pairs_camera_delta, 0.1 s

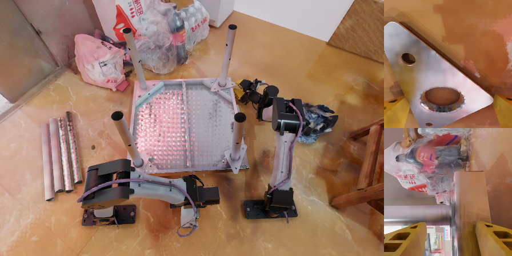R 225 -207 1075, -77 -55 32, -1 51 86, 49. L -16 288 856, -3 35 94, -100 5 -5, 82. Camera 900, 0 -51 -86

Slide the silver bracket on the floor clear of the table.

R: position x=-4 y=-8 z=+4 rotation rx=-0.1 ry=+0.5 rz=+1.5 grip=+1 | L: position x=+4 y=+7 z=-29 rotation rx=+0.1 ry=+6.0 rz=+8.5 grip=-41
